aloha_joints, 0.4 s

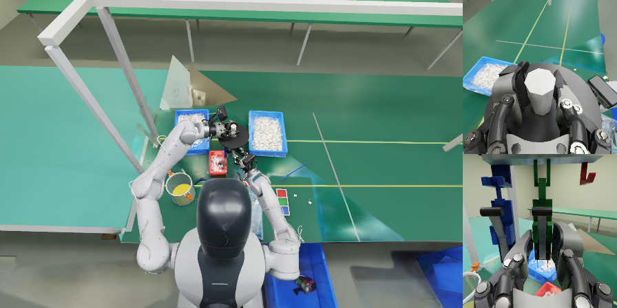R joints -59 -69 65 -97 -57 -14 -4, 558 -51 439, 69 61 40, 66 -75 0, 24. L joints -6 -67 -30 -64 -1 -34 -40, 574 -55 593, 26 -94 -21, -96 -27 0, 27. Camera -108 -20 1408, 55 -1 -84, 2 -100 2
[-0.109, -1.177, -0.532, -1.111, -0.021, -0.601, -0.700, 0.22, -1.022, -1.209, 1.128, -1.693, -1.001, -0.247, -0.069, 0.20]

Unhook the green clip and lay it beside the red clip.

[-0.109, -1.177, -0.532, -1.111, -0.021, -0.601, -0.700, 0.00, -1.010, -1.198, 1.135, -1.716, -0.980, -0.250, -0.022, 0.00]
